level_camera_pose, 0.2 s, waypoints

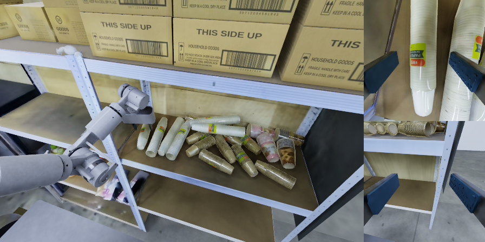R 408 713 126, 13 27 95, 99 0 -14, 77. L -209 612 694, 2 92 38, 100 0 -4, 75. Base. Head 17 39. Camera 684, 0 63 78, 100 0 0
R602678282513527595599500486077 L448653423502592538600500496075 B500500500 E500500

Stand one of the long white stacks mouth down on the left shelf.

R602678282513527595599499486076 L447657427501594534600500497063 E499500
